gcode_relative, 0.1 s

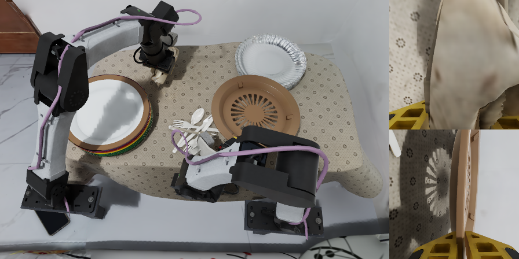R 179 -171 81, 86 -41 -30, 26 -15 95, 6. L 434 83 55, 21 -5 -98, -27 -96 -1, 32. Camera -113 -76 784, 42 4 -91, 9 -100 0

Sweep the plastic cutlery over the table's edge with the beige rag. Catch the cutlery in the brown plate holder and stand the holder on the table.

T1 G91 G1 X-9.1 Y9.4 Z0.2 A0.0 B0.3 C2.7 S0.0
T2 G91 G1 X-1.7 Y-3.7 Z-0.2 A0.0 B0.0 C-2.3 S0.0
